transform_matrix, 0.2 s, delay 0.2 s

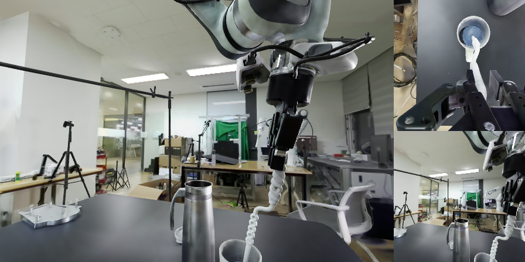R 443 -335 315, 1 19 -98, 98 17 4, 22. Camera 94 -330 352, 90 42 7, 43 -90 0
matrix: -0.174 0.985 0.006 0.443 0.967 0.170 0.188 -0.335 0.184 0.039 -0.982 0.315; gripper: 0.022

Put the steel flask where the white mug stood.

matrix: -0.169 0.985 0.016 0.449 0.966 0.163 0.200 -0.341 0.194 0.049 -0.980 0.344; gripper: 0.040
